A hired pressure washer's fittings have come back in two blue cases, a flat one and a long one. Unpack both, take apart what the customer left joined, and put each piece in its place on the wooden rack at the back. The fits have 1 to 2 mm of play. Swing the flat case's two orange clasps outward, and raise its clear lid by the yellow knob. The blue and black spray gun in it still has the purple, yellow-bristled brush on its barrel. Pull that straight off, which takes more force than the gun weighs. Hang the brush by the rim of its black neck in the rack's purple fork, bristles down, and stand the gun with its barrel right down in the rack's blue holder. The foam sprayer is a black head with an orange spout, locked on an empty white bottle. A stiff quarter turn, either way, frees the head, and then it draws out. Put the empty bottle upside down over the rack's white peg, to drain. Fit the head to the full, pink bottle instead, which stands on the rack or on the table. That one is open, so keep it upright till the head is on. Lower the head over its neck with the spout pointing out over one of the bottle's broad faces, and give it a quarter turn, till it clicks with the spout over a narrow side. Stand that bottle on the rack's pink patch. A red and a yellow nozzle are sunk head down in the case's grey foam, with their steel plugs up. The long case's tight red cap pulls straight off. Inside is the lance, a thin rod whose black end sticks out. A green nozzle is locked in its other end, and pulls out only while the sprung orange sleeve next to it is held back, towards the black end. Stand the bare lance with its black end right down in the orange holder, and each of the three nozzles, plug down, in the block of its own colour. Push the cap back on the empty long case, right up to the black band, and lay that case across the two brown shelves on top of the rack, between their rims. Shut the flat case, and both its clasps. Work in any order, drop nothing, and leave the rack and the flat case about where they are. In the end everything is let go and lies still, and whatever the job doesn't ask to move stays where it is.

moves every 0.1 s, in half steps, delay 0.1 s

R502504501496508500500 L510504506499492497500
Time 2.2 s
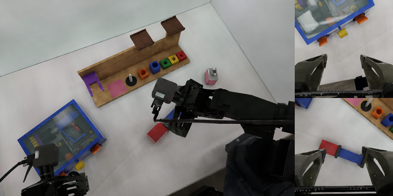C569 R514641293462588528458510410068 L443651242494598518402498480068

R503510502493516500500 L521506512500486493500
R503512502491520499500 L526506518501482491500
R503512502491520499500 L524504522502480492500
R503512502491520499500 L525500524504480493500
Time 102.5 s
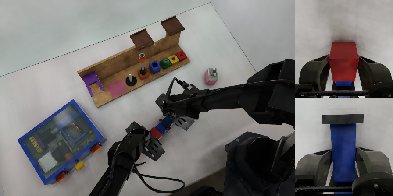C569 R526687300515598512432502573037 L501686277518597516570499428046

L511500509
L513500510
L510500511
L512500512
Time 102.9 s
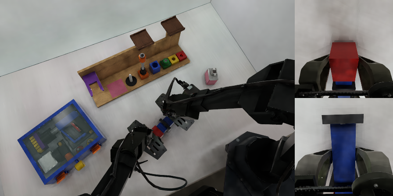C569 R526687300515598512432502573037 L503687278518597515570499428046

L513500510
L513500510
L512500507
L511500509
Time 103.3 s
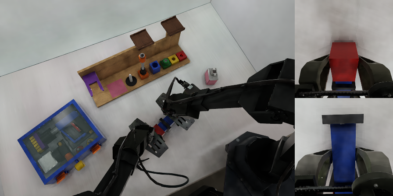C569 R526687301515598512432502573037 L504687279518597515570499429046

L511498509
L511500509
L508498507
L509500505
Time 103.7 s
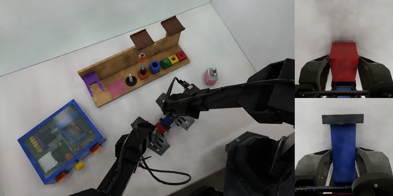C569 R526687301515598512432502573037 L506687281518597516570499428046

L509500505
L510500506
L509498508
L506500506
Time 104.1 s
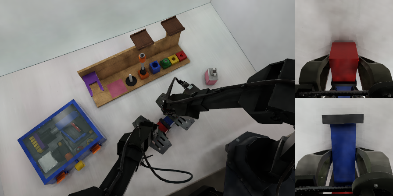C569 R526687300515598512432502573037 L507687282518597516570499428046

L504498505
L502500504
L502500504
L502500504
L502500504
L502500504
L502500504
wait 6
L503500502501502498517
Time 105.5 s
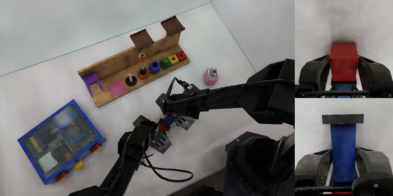C569 R526687300515598512432502573037 L507687282517597515570499428046

L503500502501502498517
L503500502500500500515
hold
hold
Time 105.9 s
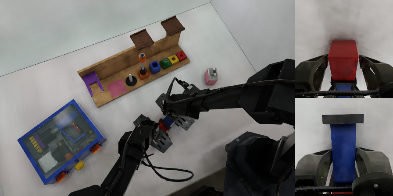C569 R526687300515598512432502573037 L508686283518597516570499428062

hold
hold
L495488497
L494476494
L493466496
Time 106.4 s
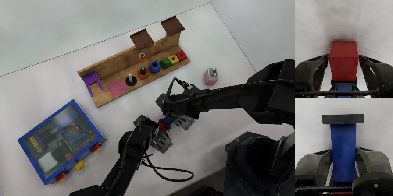C569 R526687300515598512432502573037 L508686282518597515569499428062

L493470496
L492472493
L491468492
L490462489
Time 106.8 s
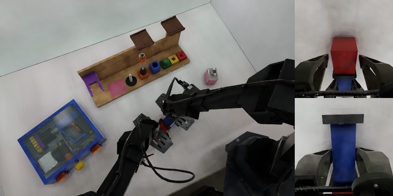C569 R526687300515598512432502573037 L508682282518597515569499428062

L489474491
R502488501 L490484494
R502476501 L491494495
R498476503 L484486495502514504500
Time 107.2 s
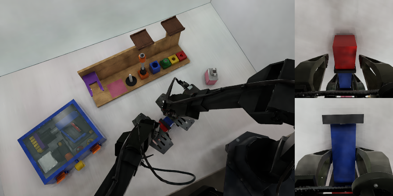C569 R527686300516598511432502573037 L507679281518597515569499427062

R494482506 L475482492507530509500
R493478512504502512490 L470478491508532510500
R491468515507504520490 L468482490507526509500
R489460522508506526490 L467484489505524508500
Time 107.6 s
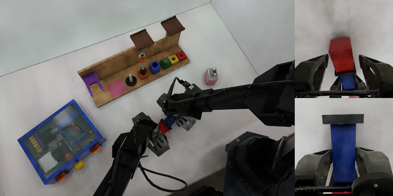C569 R527684299514598511432501573037 L505676281517597516556504417062

R492468521507506520490 L473488491504518505500
R494468522507506520490 L471488494504516505500
R496468523508506521490 L470488491505518508500
R494462526509508524490 L466486491505520508500
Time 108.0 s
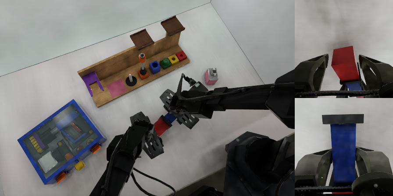C569 R526680301502599514435491575037 L502675280516597516545508411062

R494464526510506522490 L466486491505518508500
R493464528510506522490 L464488490504518509500
R493464528511506521490 L464488490504518509500
R493462531513506522490 L462490489502520508500
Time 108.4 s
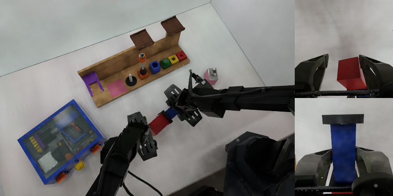C569 R525675304491598518439480576037 L498673279513598517533512407062

R493462531513508522490 L462492486502520508500
R495472525509506517490 L468492490501512505500
R495474525510504515490 L468492490501512505500
R495470527511504516490 L465494488502516508500
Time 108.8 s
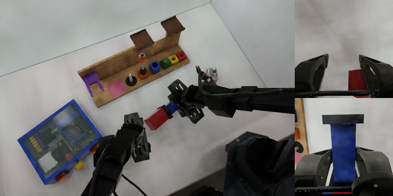C569 R525670308482595524444470577037 L494671278512598517523514404062

R493466531512506519490 L461492488502516508500
R494464534514508520490 L460492490502516508500
R494468529511506516490 L464492490503514507500
R494468529512506514490 L465494488502514508460
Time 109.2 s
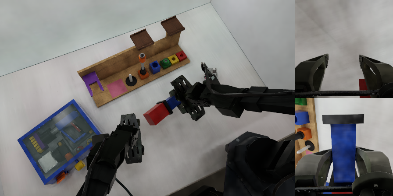C569 R524666311474592529449461577037 L489670277510598517512516402062

R495468532514506515490 L462494489500516507460
R494466534514506515490 L461494488500516507460
R495464536516504516490 L459494487500516507471
R496464535514504515490 L461494488502516508485
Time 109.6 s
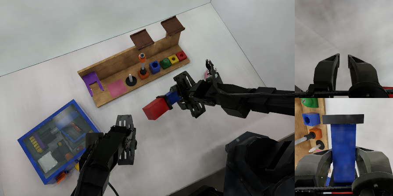C569 R524662314468588536455453576037 L484669275508598517502517402008

R495464536514506515490 L461496488502514508500
R495464536514506515490 L462498486500514507500
R495466536514506515490 L462498486499514509500
R496466537515506514490 L461496488500514507500
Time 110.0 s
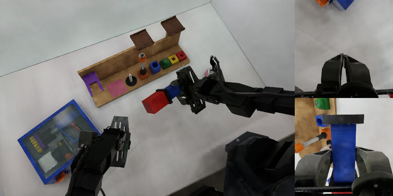C569 R523658319462583542461445574037 L479669274505598518491518402000

R495466536515506514490 L462496489500516507500
R497470533514504511490 L467498489500512507500
R496468535514504511490 L469500489499510506500
R495468536514504511490 L470500487499512506500
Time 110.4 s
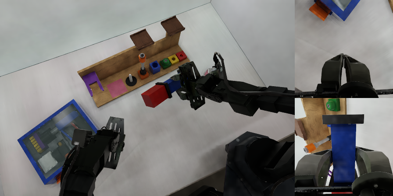C569 R523654323458577548467438571037 L474668273503598518482518403000

R495464539516506512490 L466498487499514506500
R494464541516506512490 L466500487498514508500
R494462541516508512490 L466500487499514509500
R494462541516506512490 L466500487500514507500
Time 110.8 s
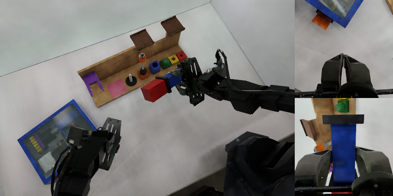C569 R522651327456572554471432568037 L470668272501599517474517405000

R492462544516506512490 L468500488499514506500
R494462545516506512490 L469500489499512506500
R492462549519506511490 L471500490499512506500
R489462549519506511490 L472502488499512506500
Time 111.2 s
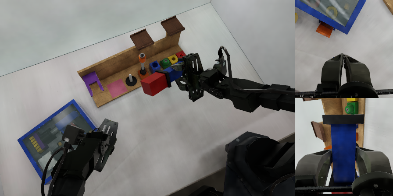C569 R522648331454566559477427564037 L467668271500599517465515408000

R489462549517506510490 L472504485497512505500
R489462549517506510490 L472502488499512506500
R492466544515504509490 L476500490499510506500
R492466544516504508490 L478502489497510505500
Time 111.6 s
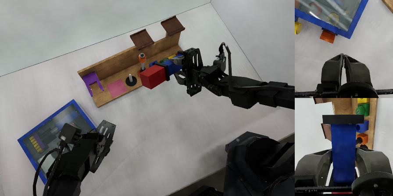C569 R521645336453560565482422559037 L463668270498599516458514410000

R491466546516504508490 L478502489497512505500
R491466550518506509490 L476502490497512505500
R490464552518506509490 L476504490499512506500
R492464553518506509490 L476504490499512506500
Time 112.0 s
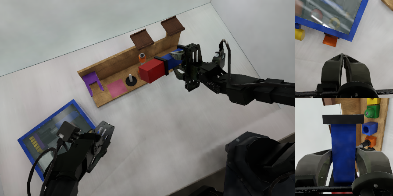C569 R521642341453554569486418555037 L461668270497599515451512413000

R491464550518506509490 L477504488497512505500
R493466547518506506490 L478504489497512505500
R492468549518506506490 L481504489497512505500
R493468551519506507490 L481506489497512505500
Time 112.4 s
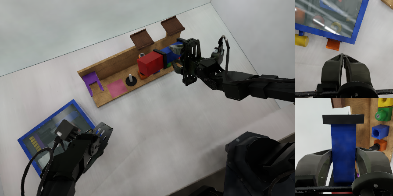C569 R520640346453548574490414550037 L458668269495599515445510417000

R493468554519506507490 L481506489497512505500
R492466553519506507490 L481508489495512504500
R492466553519506507490 L481508489495512504500
R493466551520506505490 L481508489495512504500
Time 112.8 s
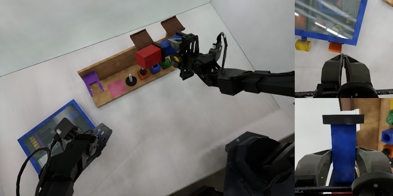C569 R519638352454542578493410544037 L457669269494599514438507422000

R492468549520506505490 L481508489495510504500
R494470550519506507490 L484510488495510504500
R493474551520506505490 L486512489495512504500
R493476554519508504490 L486514489495514504500
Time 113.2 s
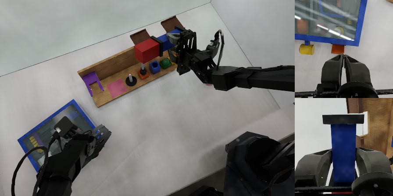C569 R517637357456535582496407538037 L455669268493599513433505426000

R492474553520508505490 L486514489494512506500
R493474551520508505490 L486512489494512506500
R493474551520508505490 L486512489493514503500
R494476545519506504490 L489512491493512503500
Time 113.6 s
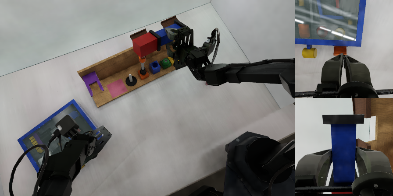C569 R516638364459529586499405531037 L454670268491599512427502432000

R490478543520506502490 L488508493496506502500
R494482545520506502490 L491506495
R491484546520506502490 L492504498
R491482546520508502490 L492504498
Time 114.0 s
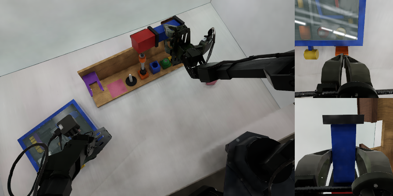C569 R515639369461523589500403525037 L454670267491599511424500435000

R491482546520508502490 L492504498
R492478537517506503490 L495504497
R490480532515504502490 L497504498
R490482532515504502490 L498502496
